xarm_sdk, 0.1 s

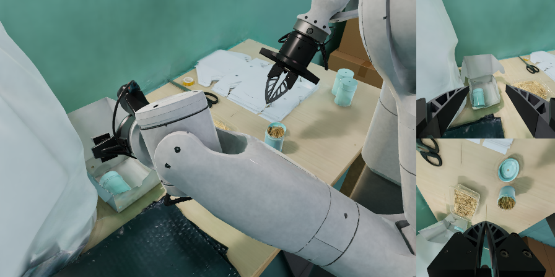R 287 -29 154, 12 53 -84, -93 -24 -29, 0. L 365 313 222, 80 -21 -57, -26 -97 0, 80. Camera -36 539 616, 49 -54 -68, -74 -68 0
right.set_servo_cartesian([287.5, -29.5, 154.4, -160.9, 27.7, -66.1])
right.set_gripper_position(5)
left.set_servo_cartesian([364.6, 312.7, 221.7, -179.9, -55.5, -14.8])
left.set_gripper_position(850)

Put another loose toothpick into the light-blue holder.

right.set_servo_cartesian([280.1, -40.4, 152.5, -162.7, 35.1, -72.6])
right.set_gripper_position(0)
